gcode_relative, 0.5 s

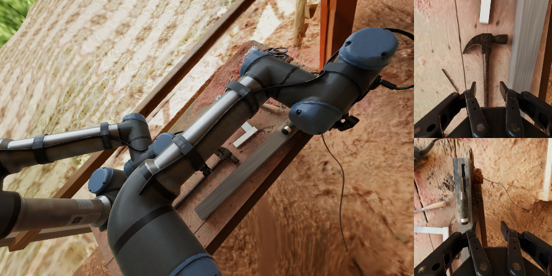R 733 -326 201, 0 0 -100, -7 -100 0, 53. L 352 -88 114, 0 1 -100, -4 -100 -1, 52. Camera 434 -372 818, 2 46 -89, 67 -67 -33

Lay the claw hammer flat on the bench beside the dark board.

M2
